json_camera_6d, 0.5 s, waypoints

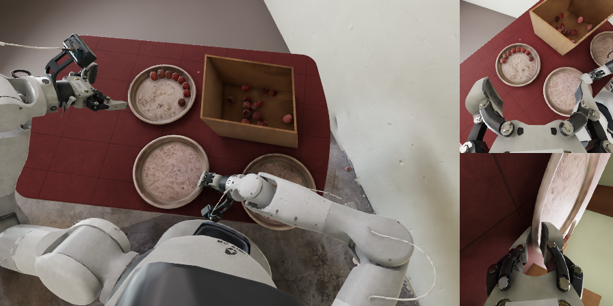R -95 96 887, -72 -4 70, -61 -45 -65, 12. L -298 -170 657, 60 -30 74, 66 71 -25, 126. Camera 899, 0 -32 -95
{"right": {"position": [-0.095, 0.096, 0.887], "rotation": [-0.342, 0.891, -0.299, -0.608, -0.452, -0.653], "gripper": 0.012}, "left": {"position": [-0.298, -0.170, 0.657], "rotation": [0.453, -0.637, -0.624, 0.659, 0.710, -0.247], "gripper": 0.126}}

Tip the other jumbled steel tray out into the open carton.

{"right": {"position": [-0.096, 0.097, 0.897], "rotation": [-0.334, 0.893, -0.300, -0.609, -0.448, -0.654], "gripper": 0.000}, "left": {"position": [-0.298, -0.170, 0.657], "rotation": [0.453, -0.637, -0.624, 0.659, 0.710, -0.247], "gripper": 0.126}}
